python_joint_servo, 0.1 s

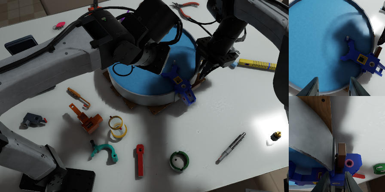R joints 24 130 111 -81 -28 68, 335 -63 95, -33 36 -87, -72 -69 -2, 18. L joints -46 87 78 -51 -18 -21, 297 67 216, 56 -12 -82, -32 -95 -7, 35. Camera -88 -1 737, 46 12 -88, 13 -99 -7
right.servo_j([0.423, 2.263, 1.936, -1.415, -0.489, 1.181])
right.gripper.move(0.018)
left.servo_j([-0.808, 1.515, 1.358, -0.888, -0.321, -0.374])
left.gripper.move(0.035)

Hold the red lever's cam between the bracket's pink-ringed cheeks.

right.servo_j([0.441, 2.218, 1.941, -1.432, -0.473, 1.183])
left.servo_j([-0.781, 1.492, 1.303, -0.855, -0.305, -0.358])
left.gripper.move(0.034)
